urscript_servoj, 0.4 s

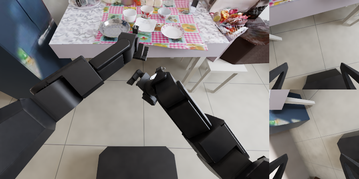R joints -16 6 39 -111 -64 -74 51, 480 12 136, 33 55 -77, -39 -66 -64, 99. L joints 47 -7 -56 68 39 31 -65, 688 25 136, 46 -12 -88, -25 -97 0, 100. Torso joints 40. Base. Camera 218 25 591, 50 -1 -87, 0 -100 1
servoj([-0.2814, 0.1125, 0.6740, -1.9367, -1.1137, -1.2833, 0.8969]) # right
rq_move(2) # right
servoj([0.8122, -0.1263, -0.9765, 1.1894, 0.6752, 0.5496, -1.1414]) # left
rq_move(1) # left
set_torso([0.040])
set_base([0.000, 0.000, 0.0000])

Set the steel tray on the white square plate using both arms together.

rq_move(2) # left
set_base([0.020, 0.002, 0.0000])
